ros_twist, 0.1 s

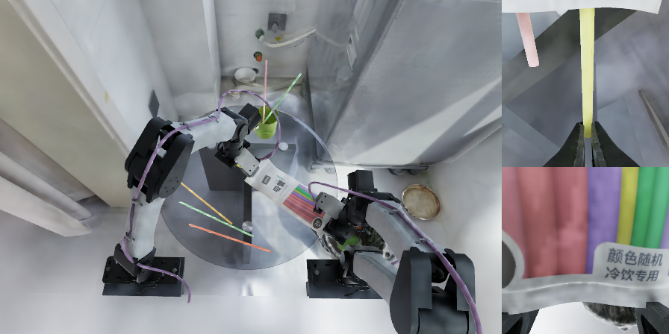R 142 -266 21, 9 11 -99, 81 -59 1, 70. L 351 51 27, 10 5 -99, -81 58 -5, 4. Camera -97 2 859, 45 -1 -89, 1 -100 2

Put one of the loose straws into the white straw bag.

right_twist: {linear: {x: 0.003, y: 0.001, z: 0.002}, angular: {x: 0.00, y: 0.00, z: 0.00}}
right_gripper: {position: 0.070}
left_twist: {linear: {x: -0.045, y: -0.105, z: 0.001}, angular: {x: -0.01, y: 0.03, z: -0.11}}
left_gripper: {position: 0.002}
